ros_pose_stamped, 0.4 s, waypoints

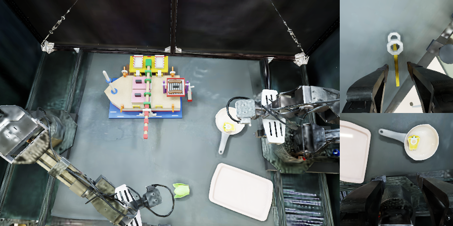R 13 -276 233, 1 16 -99, 100 0 1, 47. L -256 114 44, 0 -2 -100, -88 -47 1, 29. Camera -208 -18 899, 35 2 -94, 6 -100 0
right_pose: {position: {x: 0.0132, y: -0.2755, z: 0.2326}, orientation: {x: -0.703, y: -0.707, z: -0.060, w: 0.055}}
right_gripper: {position: 0.0466}
left_pose: {position: {x: -0.2559, y: 0.1144, z: 0.0439}, orientation: {x: 0.859, y: -0.512, z: 0.003, w: 0.008}}
left_gripper: {position: 0.0290}

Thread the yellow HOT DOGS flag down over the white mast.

right_pose: {position: {x: 0.0133, y: -0.2757, z: 0.2326}, orientation: {x: -0.703, y: -0.706, z: -0.059, w: 0.055}}
right_gripper: {position: 0.0474}
left_pose: {position: {x: -0.2555, y: 0.1155, z: 0.0370}, orientation: {x: 0.861, y: -0.509, z: 0.004, w: 0.001}}
left_gripper: {position: 0.0296}
